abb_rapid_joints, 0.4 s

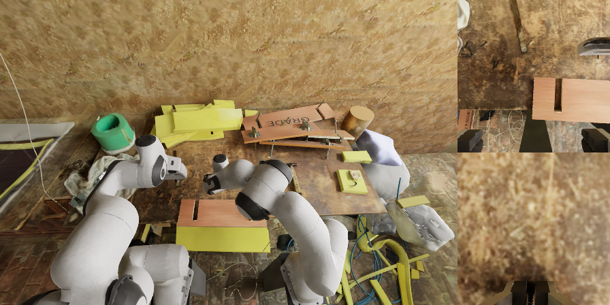R joints 57 43 -17 -112 26 152 65, 472 63 12, 0 0 -100, 1 -100 0, 6. L joints 1 -39 -1 -158 0 119 45, 332 308 328, 2 1 -100, 0 -100 -1, 78. Camera -117 35 1091, 62 -2 -79, -4 -100 -1
T_ROB_R: MoveAbsJ [56.6,43.2,-17.4,-112.1,25.9,151.6,64.8], vmax, fine, tool0;
T_ROB_R: g_MoveTo 6.4;
T_ROB_L: MoveAbsJ [1.1,-39.3,-0.9,-157.6,0.2,119.3,45.3], vmax, fine, tool0;
T_ROB_L: g_MoveTo 78.0;

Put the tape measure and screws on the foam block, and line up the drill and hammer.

T_ROB_R: MoveAbsJ [58.3,40.9,-19.5,-112.8,25.2,149.3,65.4], vmax, fine, tool0;
T_ROB_R: g_MoveTo 3.2;
